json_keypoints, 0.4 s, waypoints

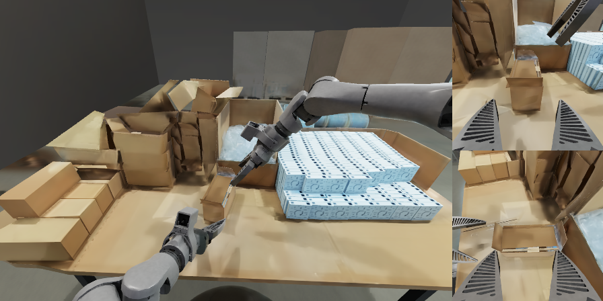R 447 -11 214, 17 53 -83, 96 -29 1, 109. L 319 100 113, 86 -23 -45, -25 -97 0, 118. Base. Camera -119 24 649, 86 2 -51, 2 -100 0
{"right": {"points": [426.7, -74.4, 314.0, 384.9, 7.9, 213.9, 508.2, -29.5, 214.6]}, "left": {"points": [215.3, 127.2, 167.1, 301.5, 33.4, 113.1, 336.4, 166.8, 113.0]}, "base": [0.0, 0.0, 0.000]}

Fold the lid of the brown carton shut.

{"done": true}
